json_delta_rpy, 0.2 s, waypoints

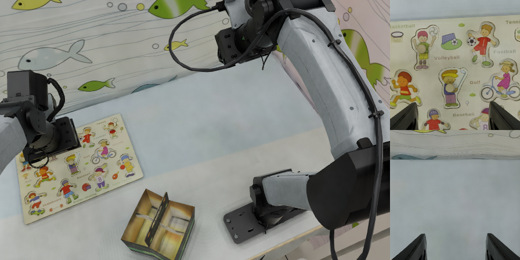R 283 -259 258, 56 0 -83, -1 -100 0, 51. L 316 155 106, 37 -1 -93, -2 -100 0, 59. Camera -120 11 709, 48 -22 -85, -41 -91 0

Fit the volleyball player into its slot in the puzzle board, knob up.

{"left": {"position": {"x": -3.3, "y": -0.8, "z": 10.3}, "rotation": {"roll": 0.8, "pitch": -2.1, "yaw": 2.5}, "grip": 0.61}}
